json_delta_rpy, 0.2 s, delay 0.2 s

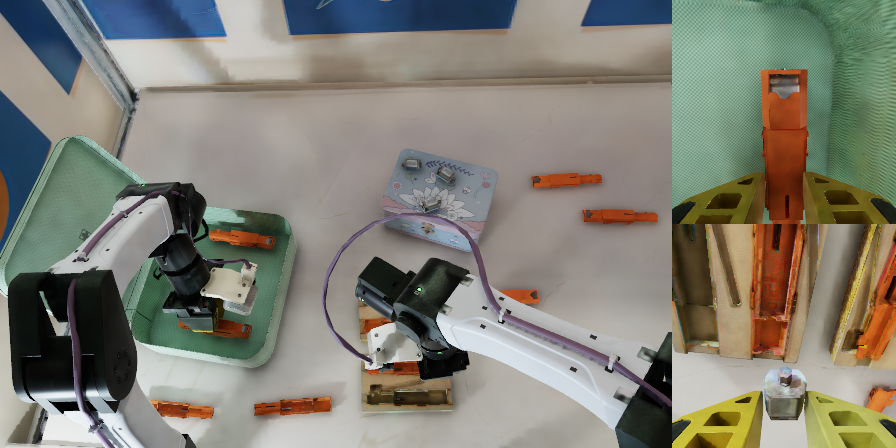R 198 -66 70, 2 -14 -99, 99 16 -1, 19. L 243 297 50, -37 -15 -92, -93 10 36, 18. Camera 11 7 856, 45 11 -89, 5 -99 -10

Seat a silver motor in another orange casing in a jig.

{"right": {"position": {"x": 0.7, "y": 0.3, "z": -3.8}, "rotation": {"roll": -0.2, "pitch": -0.2, "yaw": -0.1}, "grip": 0.14}, "left": {"position": {"x": -0.1, "y": -0.3, "z": -1.2}, "rotation": {"roll": 0.0, "pitch": -0.2, "yaw": 0.1}, "grip": 0.04}}
